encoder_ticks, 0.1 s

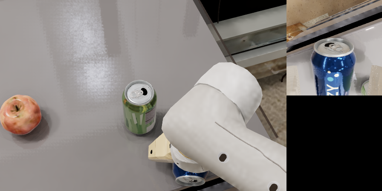R joints -11 -4 39 98 -6 77 -127, 406 -156 31, 16 -6 -98, 37 93 0, 124. Camera 192 10 675, 49 -17 -85, -32 -95 0
1926,2003,2494,3158,1979,2919,605,124

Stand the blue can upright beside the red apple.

1926,2008,2496,3167,1975,2910,609,122
